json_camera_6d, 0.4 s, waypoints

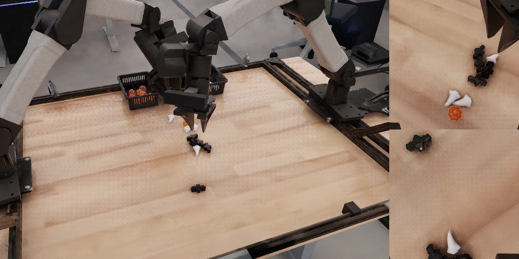R 10 -7 918, -7 93 37, -96 -17 24, 28. L -62 -92 1033, 56 83 -2, -65 43 -62, 35. Camera 595, 0 -82 -57
{"right": {"position": [0.010, -0.007, 0.918], "rotation": [-0.283, 0.336, -0.898, -0.956, -0.169, 0.238], "gripper": 0.028}, "left": {"position": [-0.062, -0.092, 1.033], "rotation": [0.509, -0.358, -0.783, -0.655, 0.429, -0.622], "gripper": 0.035}}

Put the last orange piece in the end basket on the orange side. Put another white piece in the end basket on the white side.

{"right": {"position": [0.003, 0.003, 0.910], "rotation": [-0.282, 0.342, -0.896, -0.957, -0.170, 0.236], "gripper": 0.027}, "left": {"position": [-0.041, -0.079, 1.023], "rotation": [0.513, -0.354, -0.782, -0.655, 0.428, -0.623], "gripper": 0.036}}
